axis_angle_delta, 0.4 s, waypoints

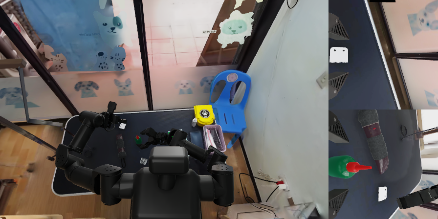R 398 199 49, 17 79 -58, 98 -20 0, 87. L 530 341 99, 44 -12 -89, -26 -97 0, 64. Camera -145 6 1310, 54 1 -84, 1 -100 0

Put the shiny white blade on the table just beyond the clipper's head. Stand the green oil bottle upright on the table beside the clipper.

right position: -0.8 -4.5 6.9; rotation: 0.33 -0.44 -0.83 0.3; gripper: 8.8
left position: 0.0 0.0 0.0; rotation: 0.89 -0.27 0.37 0.1; gripper: 6.4
